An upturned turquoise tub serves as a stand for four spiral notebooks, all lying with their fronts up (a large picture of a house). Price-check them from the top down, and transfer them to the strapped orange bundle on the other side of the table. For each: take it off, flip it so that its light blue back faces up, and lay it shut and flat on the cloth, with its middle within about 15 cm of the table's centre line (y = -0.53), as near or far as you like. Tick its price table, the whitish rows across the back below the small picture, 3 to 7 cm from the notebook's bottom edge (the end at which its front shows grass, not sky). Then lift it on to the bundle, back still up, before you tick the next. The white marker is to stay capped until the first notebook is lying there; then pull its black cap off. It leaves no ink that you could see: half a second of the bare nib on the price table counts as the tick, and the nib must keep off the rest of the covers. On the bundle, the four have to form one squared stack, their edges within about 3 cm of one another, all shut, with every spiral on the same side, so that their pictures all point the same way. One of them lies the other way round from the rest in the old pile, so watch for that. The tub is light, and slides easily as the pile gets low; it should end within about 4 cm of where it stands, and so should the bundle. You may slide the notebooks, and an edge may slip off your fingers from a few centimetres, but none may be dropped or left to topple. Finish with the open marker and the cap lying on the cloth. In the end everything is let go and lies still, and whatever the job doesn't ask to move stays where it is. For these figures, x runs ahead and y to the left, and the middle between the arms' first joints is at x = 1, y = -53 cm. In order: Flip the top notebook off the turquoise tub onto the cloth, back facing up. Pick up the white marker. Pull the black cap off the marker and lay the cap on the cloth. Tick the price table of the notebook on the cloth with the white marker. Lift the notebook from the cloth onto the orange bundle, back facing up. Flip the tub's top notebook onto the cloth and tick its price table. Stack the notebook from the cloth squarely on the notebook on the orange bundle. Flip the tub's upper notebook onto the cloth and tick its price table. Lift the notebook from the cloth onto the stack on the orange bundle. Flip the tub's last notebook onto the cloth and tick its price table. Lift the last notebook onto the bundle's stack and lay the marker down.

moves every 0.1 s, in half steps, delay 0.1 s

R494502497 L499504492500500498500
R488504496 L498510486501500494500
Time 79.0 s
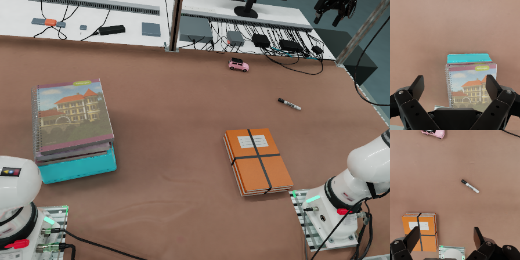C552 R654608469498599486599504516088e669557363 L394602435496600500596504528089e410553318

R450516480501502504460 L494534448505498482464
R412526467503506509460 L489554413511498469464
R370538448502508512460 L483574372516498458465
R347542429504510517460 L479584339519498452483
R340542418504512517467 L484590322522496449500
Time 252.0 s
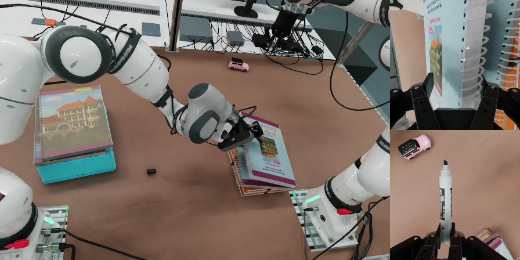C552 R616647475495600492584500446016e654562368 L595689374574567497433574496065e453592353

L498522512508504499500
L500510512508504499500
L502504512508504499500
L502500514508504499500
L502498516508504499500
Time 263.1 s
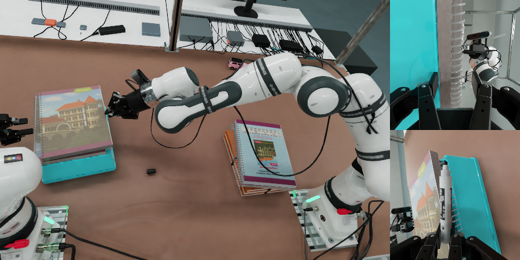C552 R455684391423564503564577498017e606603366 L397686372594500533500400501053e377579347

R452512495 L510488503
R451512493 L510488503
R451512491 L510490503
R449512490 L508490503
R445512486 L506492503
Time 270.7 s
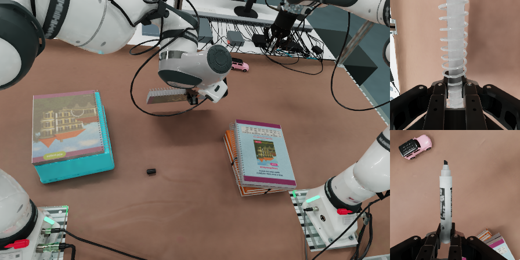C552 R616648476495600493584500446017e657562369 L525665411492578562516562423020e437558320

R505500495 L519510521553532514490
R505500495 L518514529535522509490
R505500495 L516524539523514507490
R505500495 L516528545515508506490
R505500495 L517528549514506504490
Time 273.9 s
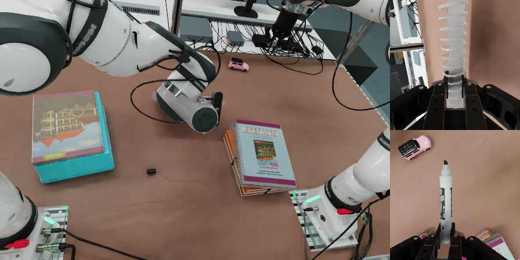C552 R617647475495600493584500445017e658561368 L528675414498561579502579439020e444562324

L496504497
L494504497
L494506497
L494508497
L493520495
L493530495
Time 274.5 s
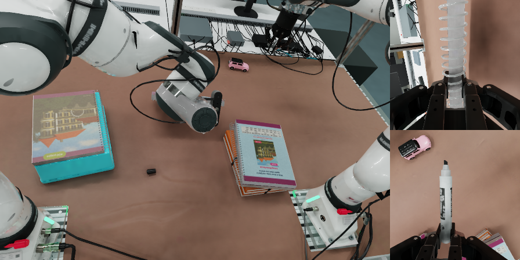C552 R617647475495600493584500445017e658561368 L527676414497561579501579439020e444562324

L493538495498502498490
L494544497
L498546498499498494490
L504546501497498491490
L510544499497498491490
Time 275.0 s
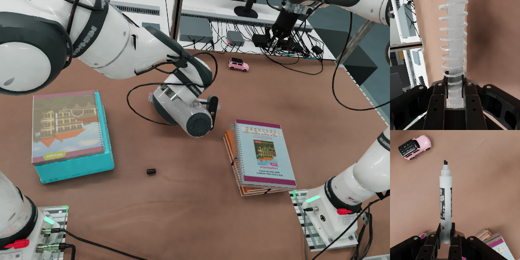C552 R617647475495600493584500445017e658561368 L524680413497561579499579439020e444563325

L512542502497498491490
L514538500497498493490
L514534502497498493490
L514530502497498491531
L516524502499498492531
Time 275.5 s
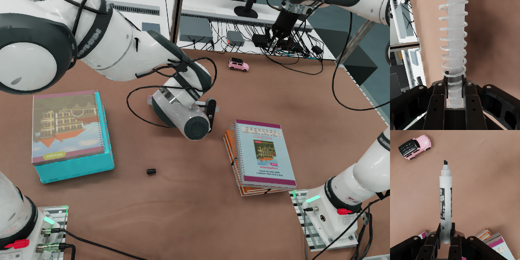C552 R617647475495600493584500445017e658561368 L524683413498561579498579439020e445563326

L516522502497498491531
L514524500497496493521
L514526498495496493507
L512526498495498495500
L512526498495498495500
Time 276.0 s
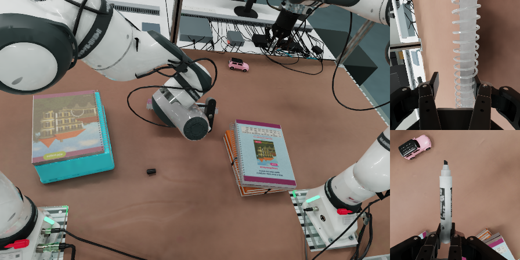C552 R617647475495600493584500445017e658561368 L524683413498560580500580440051e445564326

L512526498
L512520502
L508514503
L505508505
L501504504
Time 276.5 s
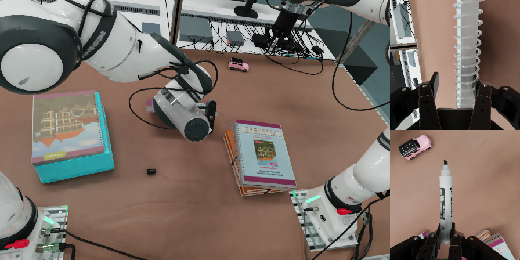C552 R617647475495600493584501445017e658561368 L526686413499562579502579438051e446565328

L500504502
hold
R498502500 L499512492
L498522484
R474506486495504505490 L498548469
R449510476491506509490 L498568457
R407518456483510518490 L497584451
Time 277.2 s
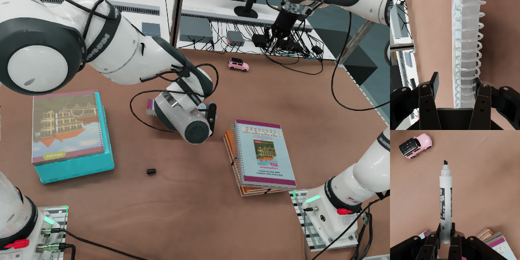C552 R614648474492599491583502445017e657562369 L527691410500563578503578437051e449567329

R376526439476516523490 L493592450
R355530426470520526490 L492582460
R348532421468522528490 L491570468506500503500
R348532419466522527490 L491548480506500503500
R350530421466524527490 L492534487
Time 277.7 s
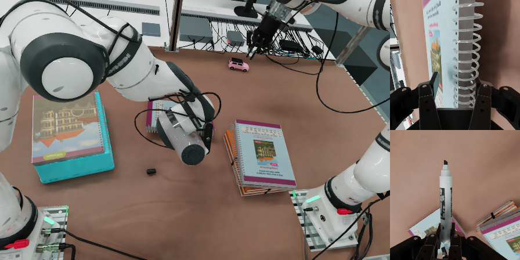C552 R586653462471593477577509437017e653564371 L527709402500563577503577437051e456573333

R350530421466524527490 L494520489
R350532423467524530490 L494512489
R350534423467524530490 L493502477
R352536419468526528490 L493494465
R355538418466526527490 L495488453
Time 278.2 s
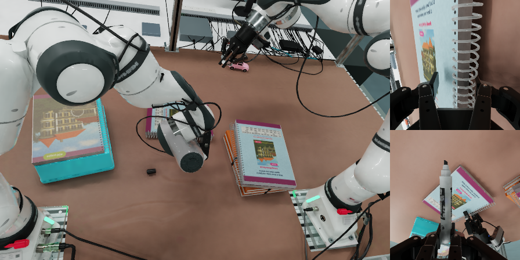C552 R555659448447576463567511426017e647569375 L527714401499563577503577437051e459577334

R355536416466524527490 L493484440
R357536416466524527490 L489476438
R357536416466522527490 L483470435
R357538416468522528490 L477464448
R357538418470520528490 L472462457
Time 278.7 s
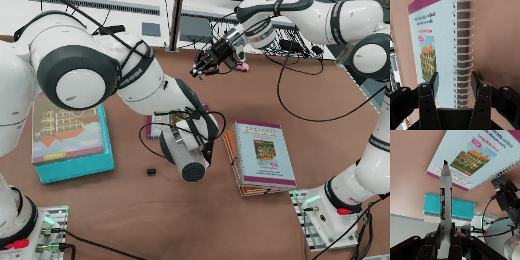C552 R524664434427553458553507416017e640575378 L531713394502562579502579438051e460577332

R360542421472518526490 L463466466501494504500
R366542423474516524490 L456474469499494506500
R384552434482512515490 L454482469499494506500
R401562445488508510490 L454486469497496506500
R418568453493504505490e461562520 L454488469497496508500
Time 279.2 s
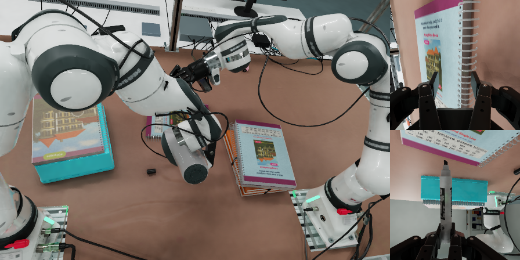C552 R502672421416536459545501411017e632584381 L532711393502561579503579439051e460575331

R426572457 L454486469497496506500
R435566462 L459486474499498506500
R441560465 L467490479499500506500
R455540475 L476498486
R468520483 L485504494
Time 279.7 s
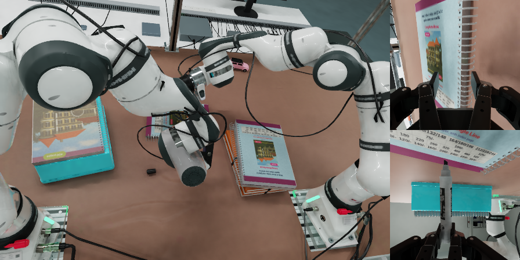C552 R490687413416534458544500410017e625594384 L527708390500561579503579439051e458572328

R481504491 L494508501
R488494496 L499510504
R493492495 L505508505
R495494493 L508508503
R495496491 L508508501
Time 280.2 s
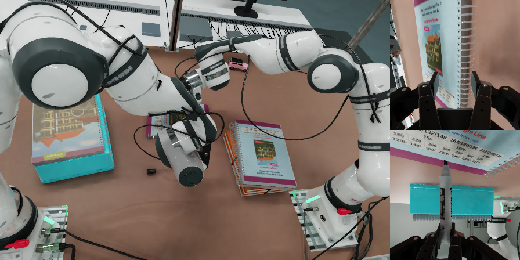C552 R488688413415533459544500410017e623597384 L525708390499561579502579439051e457571328

R497496491 L510508499
R499496494 L508508501
R503498496 L508508501
R504498499 L508508503
R504498499 L508508503
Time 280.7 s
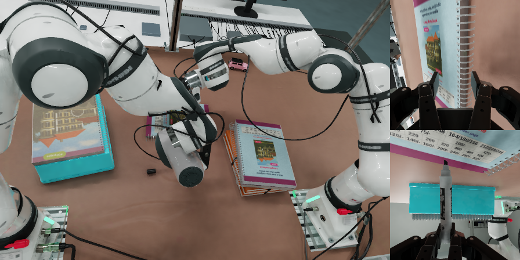C552 R487688412415534459543500410017e623597384 L526708389499561579502579439051e457572328

R504498499 L508506503
R506498499 L506506501
R504498499 L504504501
R504498499
R505500497
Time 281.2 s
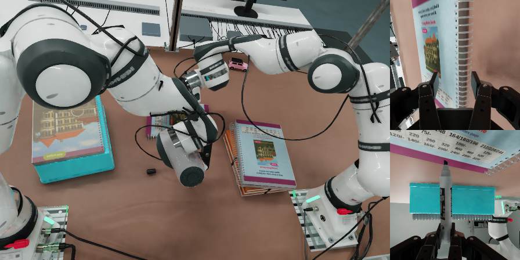C552 R487688412415533459543500410017e623597384 L527709390499562579502579438051e457572329

R505500497
R505500497
R502498498
R502498498
R502496498
R502496498
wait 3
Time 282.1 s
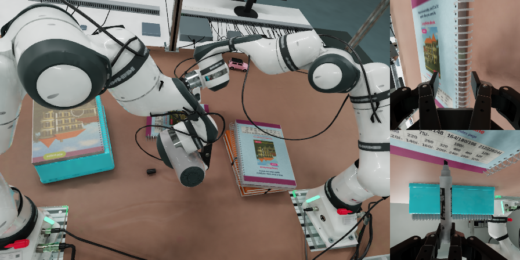C552 R487688412415533459543500410017e623597384 L527709390499562579502579438051e458573329

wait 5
R496502501
R493504503
R491512505500496500490
R487520506
R491528507
R493538509
R494542511
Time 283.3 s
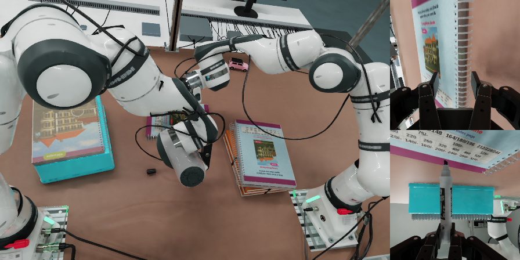C552 R488688411415534459543499410017e623597384 L527709390499562578502579438051e458573329

R496542512
R496538514
R496534516504494503490
R494528515504494503490
R492522513504494503490
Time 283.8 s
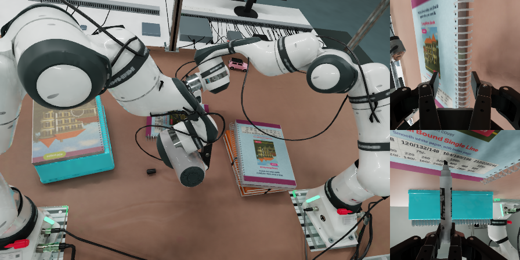C552 R490693412416534459543498410017e623598385 L527709390499562578502579438051e458573329

R490518511504494503490
R488518510504494503490
R488518510504494503490
R488518510504494503490
R488518510504494503490
R488516512
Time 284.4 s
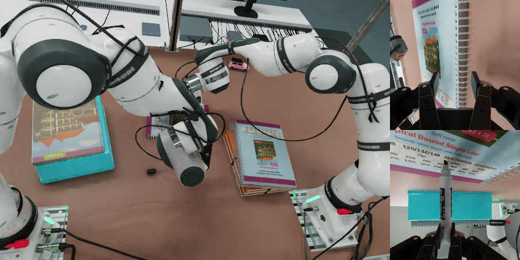C552 R489693412416533457545498411017e623600386 L527709390499562579502579438051e458572329

R492514513
R494512513
R498510514505502497490
R500508514505502497490
R500508514505502497490
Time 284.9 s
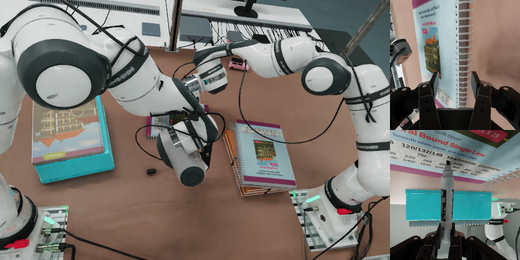C552 R488694412416532455547499411017e622602386 L527709390499562579502579438051e457572329

R500508514505502497490
R502504514505504497490
R502498514505504497490
R502476514507502497490 L500498500500500500528
R504454517507502495490 L500498500500500500528
R521452535524490491490 L500498502498500500527
R541454553537480485490 L499500504494498499513
R562472574558466478490 L499502510478498501500
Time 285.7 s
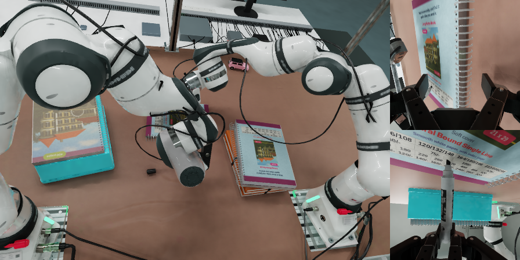C552 R490693416419538455551507414017e622602386 L527709390500562578502578438079e456572329

R576488588571454474490 L497506518462496500500
R581502595581448472490 L494506529445494500500
R579510597585444472490 L496502542437492499500
R577516596589440475490 L501502547436492497500
R574518598589438475490 L506506541436494495500
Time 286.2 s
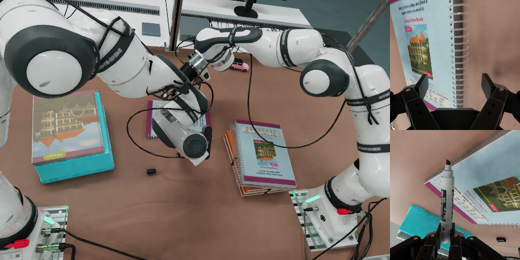C552 R506697434442570459577530444017e621600385 L525710392498581559501559419079e451570332

R574518598587438474490 L512516530446494496500
R574518602586440476490 L515526520456496495500
R557518579569454484490 L523538509470496498500
R544520555552466488490 L528550502480496497500
R533528521529480492490 L531554498486496498500
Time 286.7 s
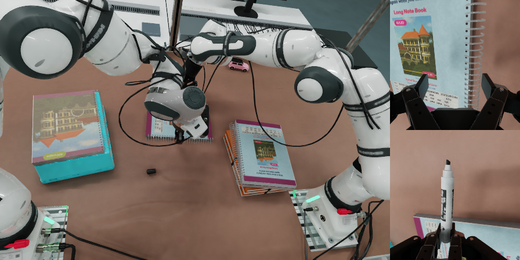C552 R519705453466593486594533495017e617600381 L522708398498593536503536407079e443570338

R524534502517490496490 L528554500488496498500
R515530494508496499490 L526546504490496499500
R509524491 L525540508492496497500
R505512491 L523536509494496497500
R501502490 L523534511494496497500
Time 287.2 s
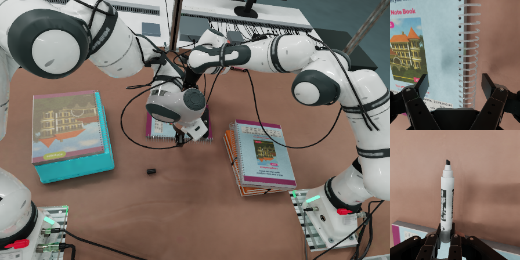C552 R523715454471595492595530505017e616602380 L524713397498594533503533406079e445573341

R499496490 L520530513494496499500
R500492488 L520528513496496499500
R500492488 L519528511
R500492488 L519528511
R499488490 L517526511
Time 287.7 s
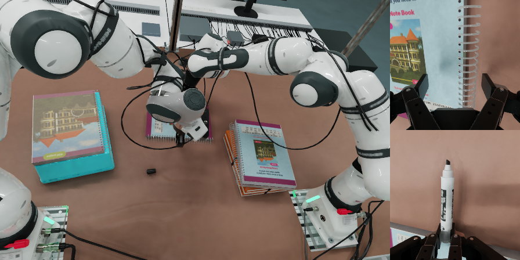C552 R523718453471595492595529506017e615603380 L524714397499595532503532405079e445574343

R499486490 L515526508
R499486490 L511522506
R499486490 L506514503
R499486490
R499486490 L498494500
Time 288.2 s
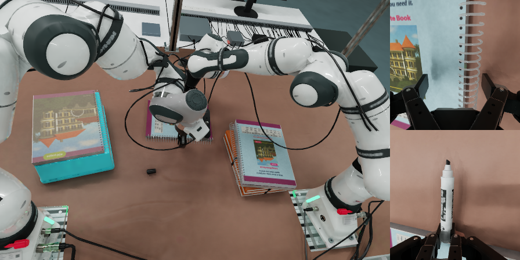C552 R523718453471595493595529506017e615603379 L526718399499595531505531405079e447577345

R500486488 L496490497
R502486488 L496490497
R504486488 L495490495
R503486492 L494490497
R501488496 L494490497
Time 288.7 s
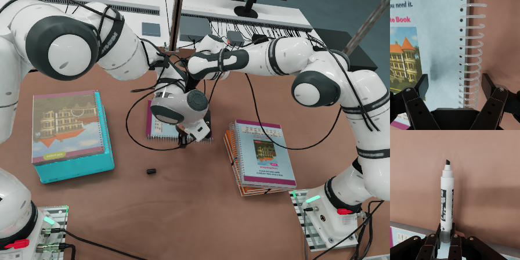C552 R523718451470595493595530505017e615601379 L527718399498595531504531405079e447577345

R500492500 L494492497
R498496502 L494492497
L494494497
R498504502 L493498495
R498504502 L493500493
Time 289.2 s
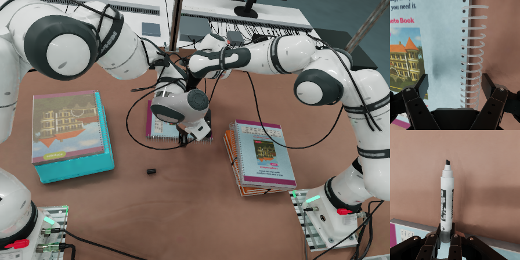C552 R523716451469595493595531505017e616600378 L527717399498595531504531405079e447577345

R498504502 L493502493
R498504502 L495502495
R498504502 L496500497
R498504502
R498504502
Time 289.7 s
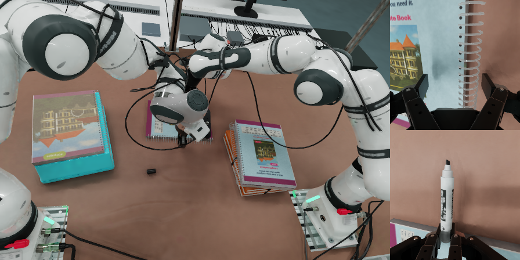C552 R523716451469595493595531505017e616600378 L526717399498595531504531405079e447576345

R498504502
R498504502
R498504502
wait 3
R497498504
R497498504
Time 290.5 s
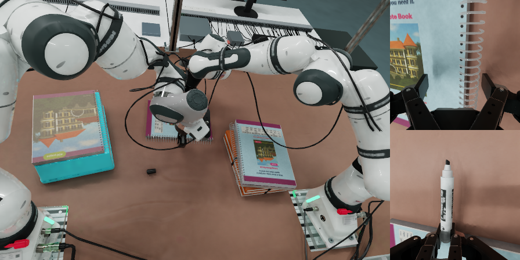C552 R523716451470595493595531505017e616600378 L526717399498595531505531405079e446576345

R497498504
R497498504 L502504498
R497498504 L502506498
L502508500
L502508500
L502510502
L502512502
L502514502
L504516503
L503518505
L505518505
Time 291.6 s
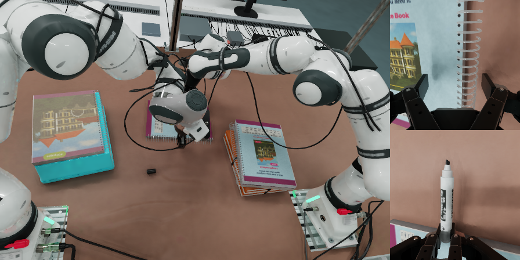C552 R523717451469595493595531505017e615600378 L525718398498595531504531405079e446576345

L505520505
L508522503
L508524503
L508524503
L510526503
L511528506
L511528506
L511528506
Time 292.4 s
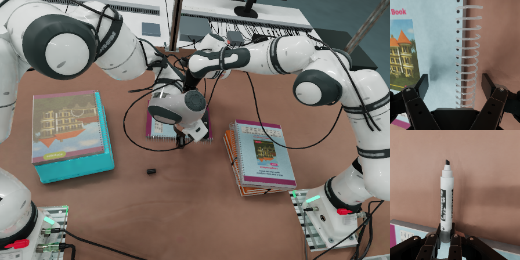C552 R523716452469595493595531505017e616600379 L524719398498595530505530405079e446576345

L511530506
L511532506
L500500500500500500500
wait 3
R500500498
hold
R501500492 L500502500
R500500486
R501500478 L500504502
R502500472 L501504504
R505500468 L502504510
R507498465 L504504517
R508498457 L503504521
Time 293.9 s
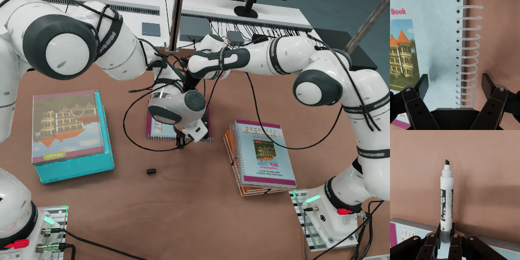C552 R522717450469595493595531505017e615600378 L524719398498595530505530405079e446577345

R510498447 L506504527
R511498441 L508504529
R510498433 L511504532502504500500
R510498431 L514504530
R511498429494500497490 L516506529
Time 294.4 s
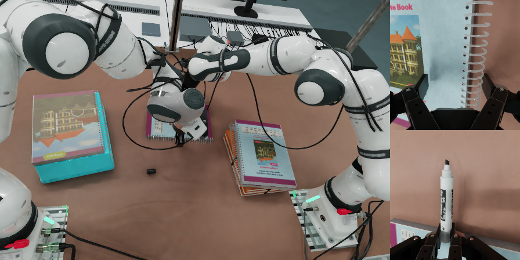C552 R522717450468595496595532505017e615599377 L523718400498595530507530405079e446577345

R511498429492498497490 L516506529
R511498429492498497490 L516506529
R510498431490498497490 L516506529
R510498431490498497490 L516506529
R510498431490498497490 L516506529
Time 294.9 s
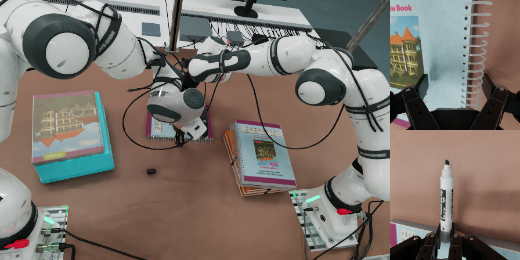C552 R522717450468595497595532505017e615598377 L524718400498595530505530405079e446577345

R510498431490498497490 L514504528
R510498431490498497490 L514504528
R510498431490498497490 L514504528
R510498431490498497490 L514504528
R510498431490498497490 L514504528
R510498431490498497490 L514502528
R510498431490498497490 L514500530502498498500
R510498431490498497490 L511488532503494496500
R510498431490498497490 L511476534503490494500
R510498431490498497490 L509462536503486494500
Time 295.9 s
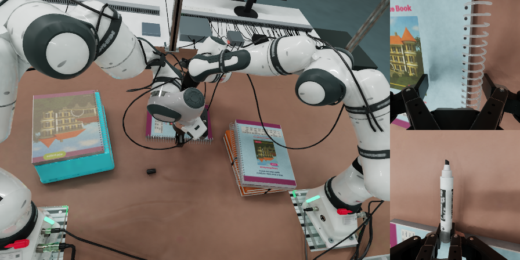C552 R522717450468595497595532505017e615598377 L524718400498596529506529405079e446577345

R510498431490498497490 L506448539505482493500
R510498431492498497490 L504436541507482491500
R510498431492498497490 L501424545510482487500
R508498430492498497490 L501424547510488473500
R509498428490496497490 L497428546510494461500
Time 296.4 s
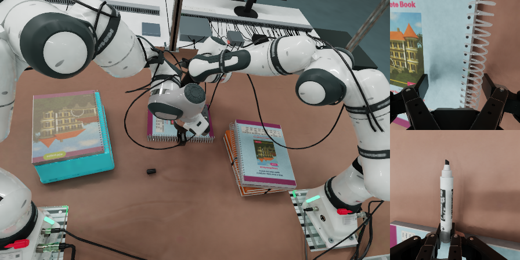C552 R522717451468595497594532504017e615598377 L525716400500596527513527405079e445576345

R509498428490496497490 L489438547511504451500
R509498427490496497490 L477446545514510449500
R509498427490496497490 L475452543519522466500
R509498427488496496490 L478456541522532485500
R509498427488496496490 L486454540527534508500
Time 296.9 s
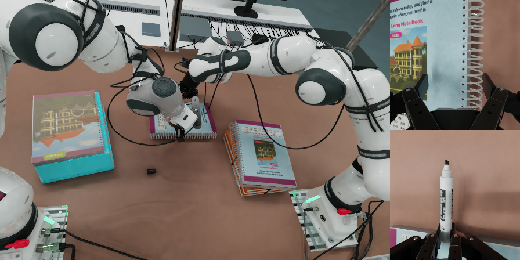C552 R522717451467595498594533505017e615598377 L528711400532591527509525404079e440573345

R509498427488496496490 L496452542531536521500
R509498427488496496490 L496452542531522539500
R509498427488496496490 L494454544527506552500
R509498427488496496490 L493452545524488554500
R507498426488496496490 L495450544521476550500
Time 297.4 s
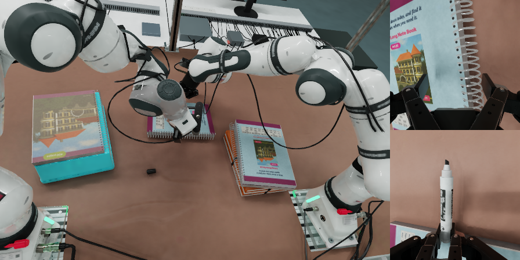C552 R522717451467595498594533505017e615598377 L527710400515593532491534406079e441571342

R507498426488496496490 L492452543520464525500
R507498426488496496490 L486456540521452505500
R507498426488496496490 L482462540523454483494
R507498426490496497490 L478464539524462471494
R507498428490496497490 L482460540526486459494
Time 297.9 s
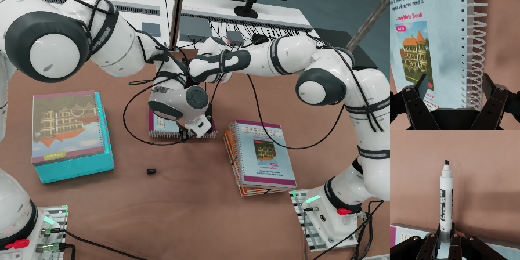C552 R522717451468595498594533505017e615598377 L527708400501592539509539408076e445571338

R507498428490496497490 L479456545529504452500
R507498428490496497490 L477452545531518458500
R507498428490496497490 L477450545533526470500
R507498428490498497490 L484450542537532493500
R507498428490498497490 L496448542545536511500
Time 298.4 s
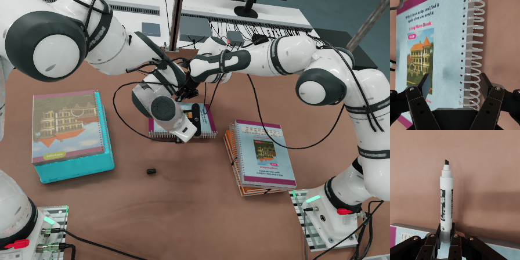C552 R522717451468595498594533505017e615598377 L526707400529583547509547412073e444569337

R509498428490498497490 L506448541545526523500
R508498432490498497490 L508446544546516531500
R508498434490498497490 L501446549544496541500
R507498436490498497490 L490446551539478548500
R505498436490498497490 L482446554537464540494
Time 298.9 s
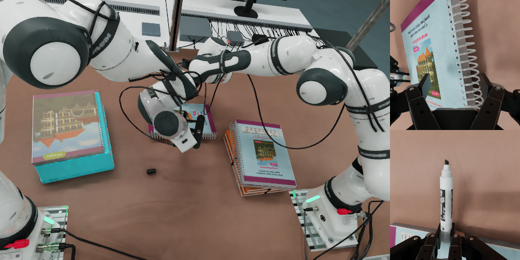C552 R522717450468595497594532505017e615597376 L529706398518579558490561421073e448568332

R505498436490498497490 L476446551536460528494
R507498438490498497490 L478448549536458501494
R507498438490498497490 L478452553537456481500
R507498438490498497490 L482458554538468465500
R507498438490498497490 L482462552538486459500
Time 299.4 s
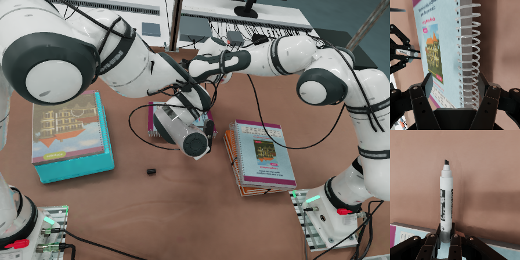C552 R522717449468595497595532505017e615597376 L527703398499571570504570429067e453568327

R507498438490498497490 L484464550540510461500
R507498438490498497490 L482462552542526464495
R507498438490498497490 L484456552543532480495
R507498438490498497490 L484452550545530495500
R507498440490498497490 L491444549551524512500
